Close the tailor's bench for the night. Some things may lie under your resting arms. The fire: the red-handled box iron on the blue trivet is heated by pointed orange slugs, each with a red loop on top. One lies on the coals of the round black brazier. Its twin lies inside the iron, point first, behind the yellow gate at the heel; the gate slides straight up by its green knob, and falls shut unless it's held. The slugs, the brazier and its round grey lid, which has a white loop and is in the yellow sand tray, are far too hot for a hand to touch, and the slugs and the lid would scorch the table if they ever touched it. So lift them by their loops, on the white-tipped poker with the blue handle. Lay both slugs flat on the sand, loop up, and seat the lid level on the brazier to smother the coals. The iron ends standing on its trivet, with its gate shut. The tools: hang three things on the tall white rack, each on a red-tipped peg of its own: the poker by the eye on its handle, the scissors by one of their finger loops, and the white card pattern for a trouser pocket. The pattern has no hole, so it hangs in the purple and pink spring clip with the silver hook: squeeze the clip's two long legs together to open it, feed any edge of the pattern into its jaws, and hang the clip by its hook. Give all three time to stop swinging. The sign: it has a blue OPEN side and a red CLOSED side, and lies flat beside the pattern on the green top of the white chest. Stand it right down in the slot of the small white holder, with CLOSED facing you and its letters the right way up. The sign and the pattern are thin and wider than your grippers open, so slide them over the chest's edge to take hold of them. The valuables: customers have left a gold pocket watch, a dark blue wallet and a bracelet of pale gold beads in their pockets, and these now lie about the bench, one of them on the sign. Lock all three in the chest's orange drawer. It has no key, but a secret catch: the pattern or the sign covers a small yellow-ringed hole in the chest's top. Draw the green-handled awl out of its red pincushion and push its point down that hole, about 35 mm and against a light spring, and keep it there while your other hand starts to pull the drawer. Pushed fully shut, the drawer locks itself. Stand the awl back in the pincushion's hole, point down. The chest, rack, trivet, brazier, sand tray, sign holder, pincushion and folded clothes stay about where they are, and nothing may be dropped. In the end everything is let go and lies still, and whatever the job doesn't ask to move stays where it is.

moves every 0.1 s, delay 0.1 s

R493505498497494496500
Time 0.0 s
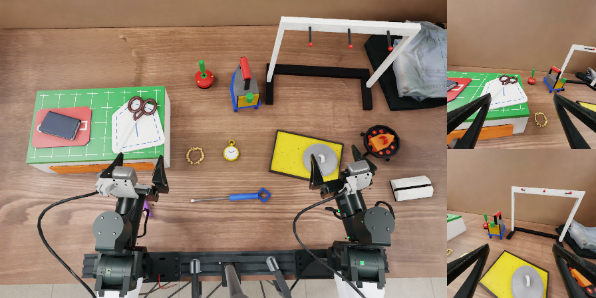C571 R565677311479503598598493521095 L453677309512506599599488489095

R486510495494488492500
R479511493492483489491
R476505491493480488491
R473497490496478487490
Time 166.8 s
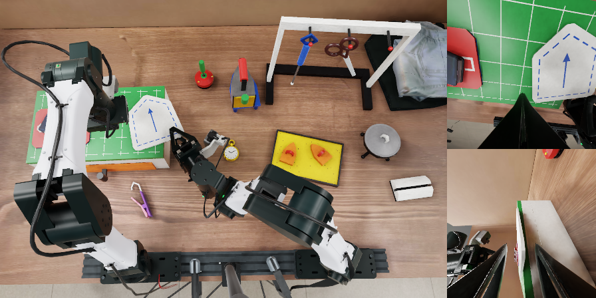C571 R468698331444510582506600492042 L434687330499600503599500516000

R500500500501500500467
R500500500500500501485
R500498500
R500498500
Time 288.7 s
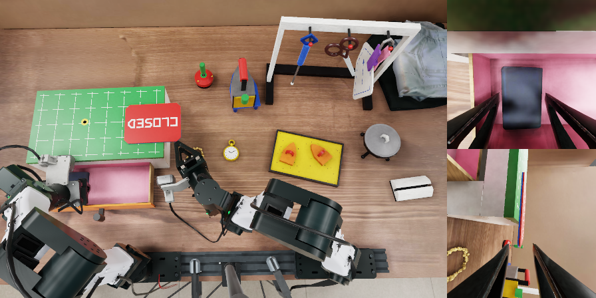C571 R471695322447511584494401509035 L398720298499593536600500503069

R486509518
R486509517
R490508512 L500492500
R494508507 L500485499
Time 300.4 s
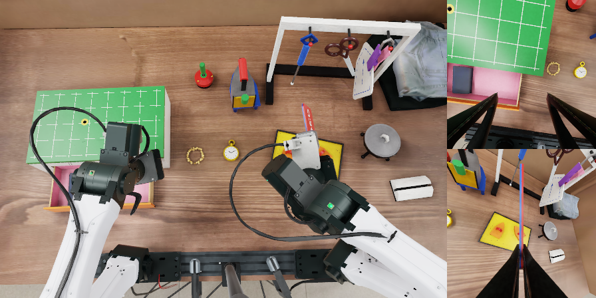C571 R554678308528565570590457504005 L451688305496593536598497518075

R503498502500503498497 L496503501499497503500
R502498502500503498497 L495503501499498503500
R502498503500502498497 L495503501499498503500
R502498503500502497497 L495503501499498503500
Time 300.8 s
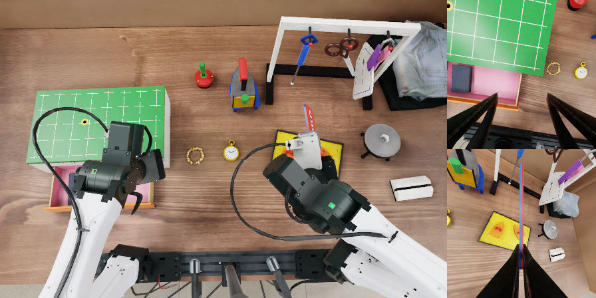C571 R554678308528566570590457504005 L452688305495593536598498519075

R502499503500502497497 L496503501
R502499502500501497497 L498502501
R503499501
R502498501
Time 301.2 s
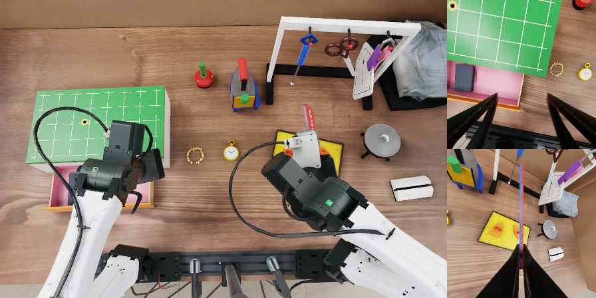C571 R554677308530566569590456503005 L451688305492593535598500521075

R502499501
hold
hold
hold
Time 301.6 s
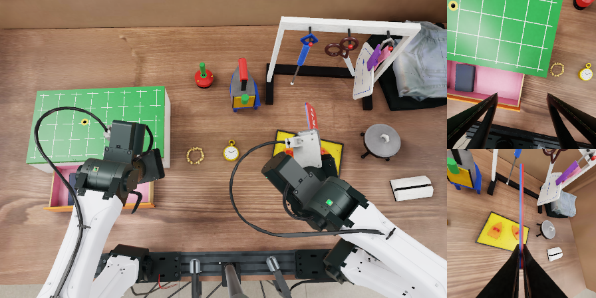C571 R555677309531565569589455502005 L450689305492593535598501521075

R508500498499505502497 L514501505500499499500
R516500495498509505497 L529502509500497499500
R521500494499513508497 L538501513500494499500
R513500495500509508497 L525498511502492499500
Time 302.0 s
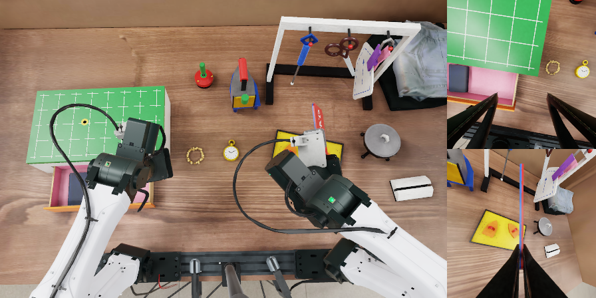C571 R559677308536566566589455497005 L457690306493594533598501518075

R512500495500510509497 L522499514503490499500
R515501494499511510497 L526501517503490499500
R519501493499514511497 L534503521502490499500
R511501494500509510497 L522502514501491499500
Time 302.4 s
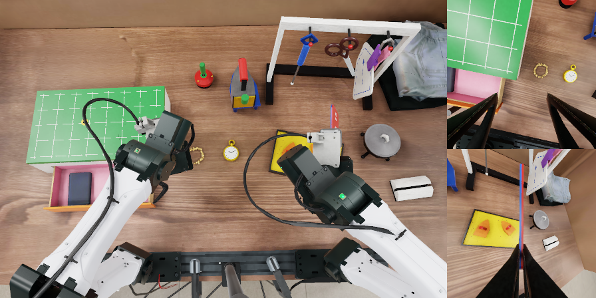C571 R566677306541568561590459486005 L468691310491594533597501523075

R511501494500510510497 L521504516502491499500
R514502493499511510497 L524506519502491499500
R519502492499514511497 L531509523502491500500
R520502492500515512497 L521521520501492500500
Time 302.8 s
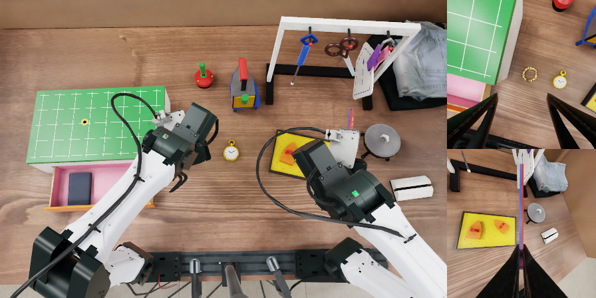C571 R573677305544571554590465474005 L477694316489594532596501530075

R522502492500516512497 L511529518502492500500
R517503493500513510497 L501529511501494501500
R516503493500513510497 L494536504499496502500
R518503492500514511497 L488544500497498503500
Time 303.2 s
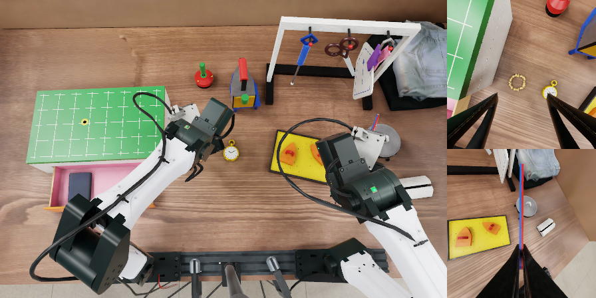C571 R582677302548575546586471457005 L483701323490593536594497535075

R516502493501513510497 L486542497496499503500
R518502493501514511497 L486529493495499504500
R522503492501517512497 L488515493496500503500
R526504491501520512497 L491509495497500502500
